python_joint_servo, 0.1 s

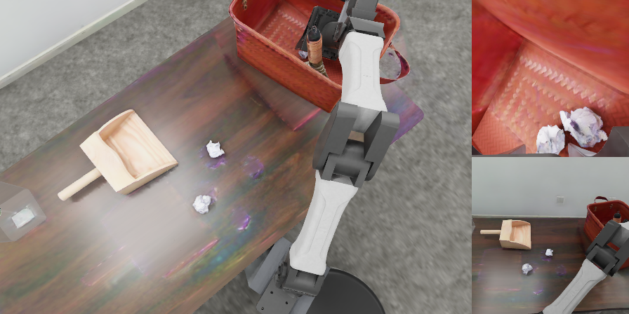R joints -70 143 125 -37 -24 5, 518 265 42, 35 57 -74, 46 -80 -39, 52. Camera 13 162 757, 21 13 -97, 55 -84 0
arm.servo_j([-1.225, 2.491, 2.185, -0.648, -0.426, 0.091])
arm.gripper.move(0.052)

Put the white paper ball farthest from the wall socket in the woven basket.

arm.servo_j([-1.217, 2.440, 2.314, -0.759, -0.440, 0.098])
